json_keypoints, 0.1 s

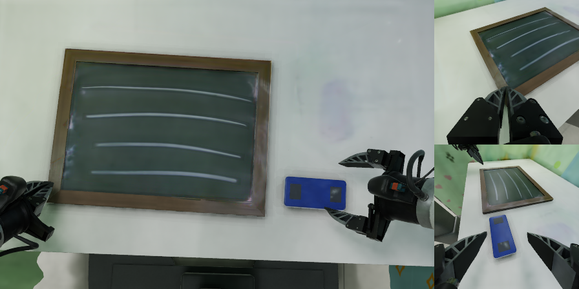R 261 -209 71, 20 68 -70, 96 -28 0, 80. L 244 309 48, 50 -31 -81, -53 -85 0, 0. Camera 155 2 960, 19 1 -98, 4 -100 0
{"right": {"points": [237.1, -291.4, 155.5, 213.1, -195.5, 71.2, 308.8, -223.1, 71.4]}, "left": {"points": [184.2, 346.5, 145.4, 238.8, 300.5, 48.5, 249.4, 317.5, 48.5]}}

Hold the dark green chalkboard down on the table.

{"right": {"points": [237.5, -290.3, 153.6, 210.3, -195.3, 69.2, 306.9, -219.7, 69.5]}, "left": {"points": [182.5, 348.0, 143.0, 235.9, 301.7, 45.5, 246.6, 318.5, 45.4]}}
